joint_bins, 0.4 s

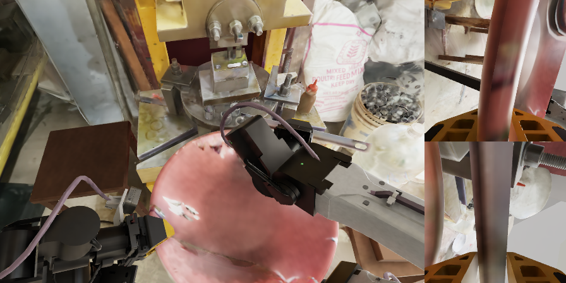R joints 46 70 51 -38 62 -47, 288 -187 923, 81 -43 -40, 43 -1 90, 21. L joints -67 17 20 -35 0 -91, 84 78 849, 34 -78 -53, 22 -48 85, 15. Camera -34 -43 1351, 56 8 -82, 7 -100 -4

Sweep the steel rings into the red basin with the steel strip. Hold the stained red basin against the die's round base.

124 77 95 145 88 73 0 129 128 128 128 130 128 0
